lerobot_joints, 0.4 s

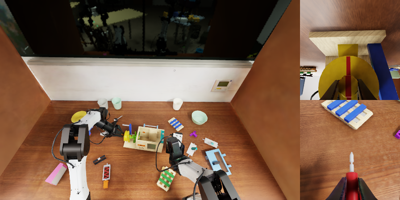R joints 17 79 24 13 27 16, 335 -224 78, 76 -23 -61, -23 -97 8, 11. L joints -1 127 95 -65 45 -78, 392 125 76, -10 -72 -69, 99 -15 1, 18. Camera -57 -32 886, 69 -3 -73, -1 -100 3
{"right_j1.pos": 17.3, "right_j2.pos": 79.2, "right_j3.pos": 24.1, "right_j4.pos": 12.8, "right_j5.pos": 27.0, "right_j6.pos": 16.0, "right_grip.pos": 11, "left_j1.pos": -1.2, "left_j2.pos": 126.9, "left_j3.pos": 94.9, "left_j4.pos": -64.7, "left_j5.pos": 45.5, "left_j6.pos": -78.4, "left_grip.pos": 19}

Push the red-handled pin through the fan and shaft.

{"right_j1.pos": 18.7, "right_j2.pos": 69.3, "right_j3.pos": 33.4, "right_j4.pos": -3.1, "right_j5.pos": 23.9, "right_j6.pos": -2.9, "right_grip.pos": 0, "left_j1.pos": -1.2, "left_j2.pos": 126.9, "left_j3.pos": 94.9, "left_j4.pos": -64.7, "left_j5.pos": 45.5, "left_j6.pos": -78.4, "left_grip.pos": 4}
